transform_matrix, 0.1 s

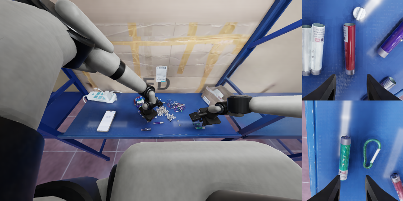R 319 -262 52, 0 -1 -100, 99 12 0, 26. L 359 76 42, 0 1 -100, -77 -64 0, 32. Base. Camera 67 59 532, 68 -1 -73, -1 -100 0
right matrix: -0.122 0.993 -0.003 0.319 0.992 0.122 -0.010 -0.262 -0.010 -0.004 -1.000 0.052; gripper: 0.026
left matrix: 0.636 -0.771 -0.001 0.359 -0.771 -0.636 0.005 0.076 -0.005 -0.002 -1.000 0.042; gripper: 0.032
base: 0.000 0.000 0.000

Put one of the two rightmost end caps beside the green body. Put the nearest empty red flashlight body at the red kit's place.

right matrix: -0.208 0.978 -0.011 0.327 0.978 0.208 -0.005 -0.239 -0.003 -0.011 -1.000 0.061; gripper: 0.027
left matrix: 0.637 -0.771 0.000 0.360 -0.771 -0.637 0.004 0.075 -0.003 -0.003 -1.000 0.042; gripper: 0.034
